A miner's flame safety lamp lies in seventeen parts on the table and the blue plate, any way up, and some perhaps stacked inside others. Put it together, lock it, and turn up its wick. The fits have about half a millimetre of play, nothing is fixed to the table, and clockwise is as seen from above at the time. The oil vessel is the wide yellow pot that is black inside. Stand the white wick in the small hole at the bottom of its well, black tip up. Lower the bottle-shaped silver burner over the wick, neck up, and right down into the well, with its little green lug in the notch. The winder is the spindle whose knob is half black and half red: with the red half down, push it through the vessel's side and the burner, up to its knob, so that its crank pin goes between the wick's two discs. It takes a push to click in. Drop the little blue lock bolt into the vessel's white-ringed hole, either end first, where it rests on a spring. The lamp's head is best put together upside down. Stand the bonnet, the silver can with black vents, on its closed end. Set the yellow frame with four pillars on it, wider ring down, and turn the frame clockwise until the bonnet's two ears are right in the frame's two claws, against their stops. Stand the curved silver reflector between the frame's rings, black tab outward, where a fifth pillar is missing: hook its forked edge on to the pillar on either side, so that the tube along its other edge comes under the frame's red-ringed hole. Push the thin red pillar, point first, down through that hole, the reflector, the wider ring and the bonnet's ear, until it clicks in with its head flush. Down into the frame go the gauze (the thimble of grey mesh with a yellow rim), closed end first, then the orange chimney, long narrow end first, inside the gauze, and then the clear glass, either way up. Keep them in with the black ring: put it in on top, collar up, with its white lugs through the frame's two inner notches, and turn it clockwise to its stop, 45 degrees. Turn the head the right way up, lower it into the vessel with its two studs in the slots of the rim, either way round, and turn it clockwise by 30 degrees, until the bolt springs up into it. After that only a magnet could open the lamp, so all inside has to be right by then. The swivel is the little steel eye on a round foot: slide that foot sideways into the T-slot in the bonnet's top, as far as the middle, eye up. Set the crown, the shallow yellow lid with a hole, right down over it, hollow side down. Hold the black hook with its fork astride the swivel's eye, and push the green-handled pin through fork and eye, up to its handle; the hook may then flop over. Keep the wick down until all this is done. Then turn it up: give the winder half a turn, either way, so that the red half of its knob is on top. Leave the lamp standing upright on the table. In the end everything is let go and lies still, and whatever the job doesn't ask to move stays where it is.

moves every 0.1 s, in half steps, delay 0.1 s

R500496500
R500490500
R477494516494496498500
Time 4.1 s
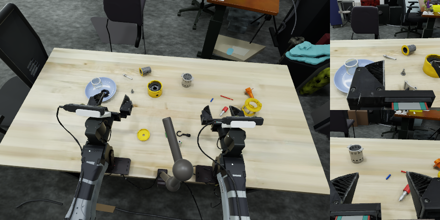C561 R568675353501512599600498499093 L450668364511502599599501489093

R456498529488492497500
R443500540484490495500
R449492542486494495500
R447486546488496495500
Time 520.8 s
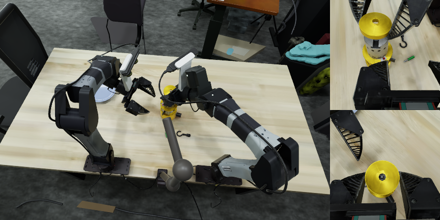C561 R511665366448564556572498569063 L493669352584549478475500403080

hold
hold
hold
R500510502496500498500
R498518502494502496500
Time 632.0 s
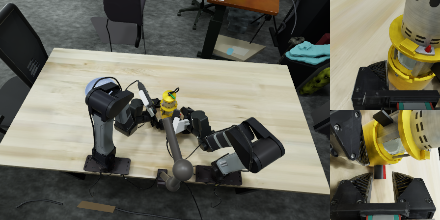C561 R525709360459554573523429566037 L514708365586533540542499409084

R517466483488500507495 L500500504
R512444495481500515495 L500500504
R501448512474500524500 L500500504
R489462519470498526500 L500500504
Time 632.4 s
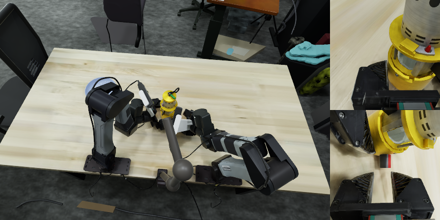C561 R529708356462565566523438575033 L514708365586533540542500409084

R487476517464496527500 L500500504
R487482513458494527500 L500500504
R485476515460494531500 L500500504
R481470519462492533500 L500500504
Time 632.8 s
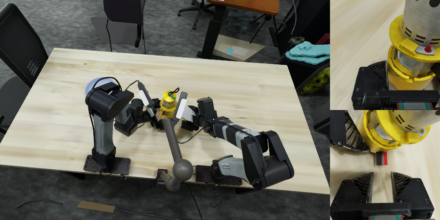C561 R531709357458577548530462587033 L514708365586533540542500409084

R481472517462492533500 L500500504
R483474517462494531500 L500500504
R483474519464494531500 L500500504
R486474521464494531500 L500500504
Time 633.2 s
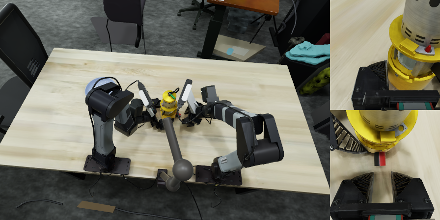C561 R531709358449582525534492594033 L514708365586533540542500409084

R488476521466494531500 L500500504
R490478523468496530500 L500500504
R490480521468496530500 L500500504
R490480521466498531500 L500500504
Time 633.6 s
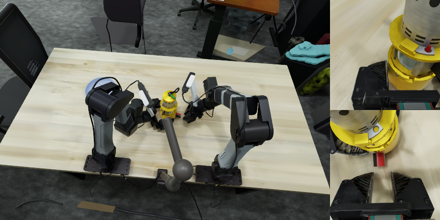C561 R531709359442581503535522591033 L514708365586533540542500409084

R492482523468498532500 L500500504
R492484525468500532500 L500500504
R494486527470500532500 L500500504
R494486527470502530500 L500500504
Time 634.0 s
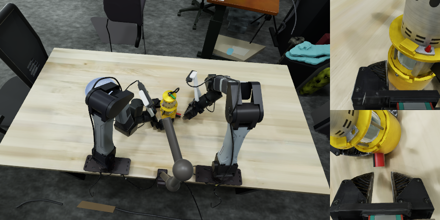C561 R531709359434572481532550581033 L514708365586533540542500409084

R494482521472502530500 L500500504
R495478514472504530500 L500500504
R495480516488504525500 L500500504
R496486522503504518500 L500500504
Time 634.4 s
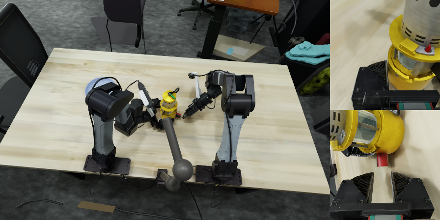C561 R530709358427559465526571565033 L514708365586533540542500409084

R498486522509504513500 L500500504
R497486518509504511500 L500500504
R497488516507506512500 L500500504
R499490516507506512500 L500500504
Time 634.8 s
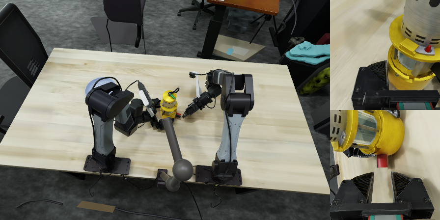C561 R530708359426557465524572565033 L514708365586533540542500409084

R499492514507504510500 L500500504
R501494510504502506500 L500500504
R498498506 L500500504
L500500504
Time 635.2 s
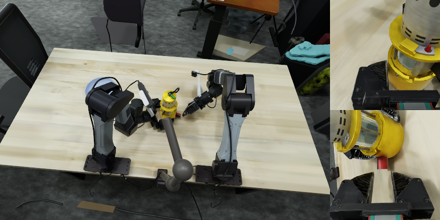C561 R530707360423555467522571566033 L514708365586533540542500409084

L500500504
L500500504
L500500504
L500500504
R495494490 L500500504
R491488481500498498500 L500500504
R484498473 L500500504
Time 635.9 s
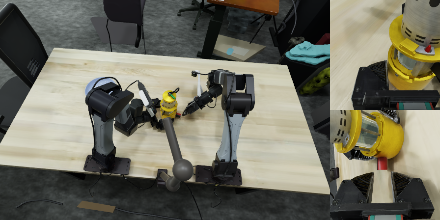C561 R530707361422554468522571566033 L514708365586533540542500409084

R480506469502500496500 L500500504
R480504471 L500500504
R478494472 L500500504
R480494473502500496500 L500500504
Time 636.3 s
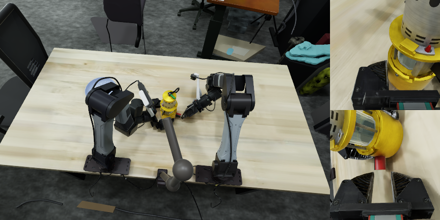C561 R529710358423555469523570567033 L514708365586533540542500409084

R481496483 L500500504
R481496487502500496500 L500500504
R481498493502500498500 L500500504
R481500493504500498500 L500500504
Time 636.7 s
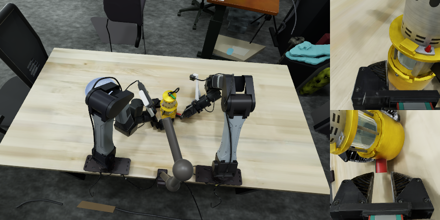C561 R527710358422556471524569568033 L514708365586533540542500409084

R485498491 L500500504
R489498485 L500500504
R491498483500496494500 L500500504
R491498483500496494500 L500500504
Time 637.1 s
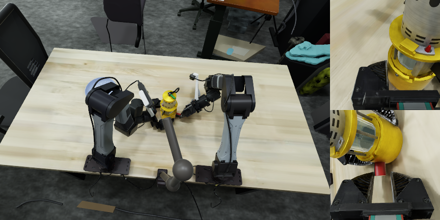C561 R526710359421555473525568569032 L514708365586533540542500409084

R491498483500496494500 L500500504
R491498483500496496500 L500500504
R493498484 L500500504
R499498490 L500500504
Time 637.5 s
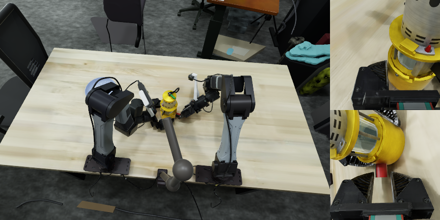C561 R525710358422556473525568569032 L514708365586533540542500409084

R502500496 L500500504
L500500504
L500500504
R502498500500500498495 L500500504
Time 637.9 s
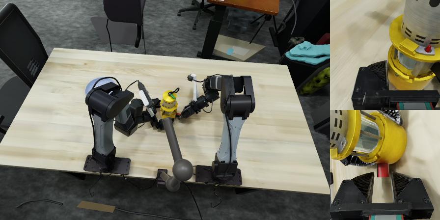C561 R525711358423557472525568569032 L514708365586533540542500409084

R500498502500500500495 L500500504
R500498502500500500490 L500500504
R498496502502500502490 L500500504
R498496502502500502490 L500500504
